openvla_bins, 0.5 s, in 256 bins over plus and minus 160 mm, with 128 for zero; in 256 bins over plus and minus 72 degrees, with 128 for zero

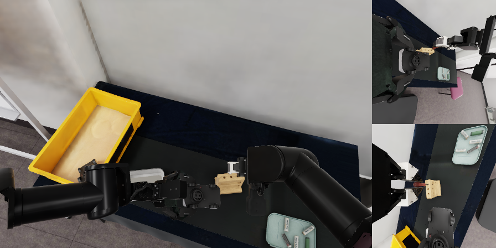R 196 164 978, 1 18 98, -100 -3 2, 22. L 35 239 876, 71 24 66, 0 94 -34, 76. Camera 1058, 0 -53 -84

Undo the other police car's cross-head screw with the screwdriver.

128 134 137 128 128 128 0 128 128 128 128 128 128 110
